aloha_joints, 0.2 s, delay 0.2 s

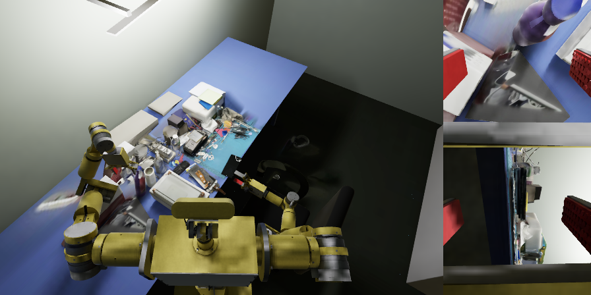R joints -83 109 -65 71 74 -75 -20, 523 -123 5, 55 84 1, -1 -1 100, 83. L joints -139 -71 115 -116 -60 143 -58, 411 431 227, 1 0 -100, 1 -100 0, 83. Camera -185 -44 1312, 57 0 -82, 1 -100 1
[-2.432, -1.231, 2.016, -2.020, -1.046, 2.491, -1.014, 1.00, -1.444, 1.908, -1.133, 1.242, 1.294, -1.305, -0.350, 1.00]

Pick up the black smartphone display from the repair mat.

[-2.432, -1.231, 2.016, -2.020, -1.046, 2.491, -1.014, 1.00, -1.474, 1.904, -1.185, 1.266, 1.313, -1.273, -0.351, 1.00]
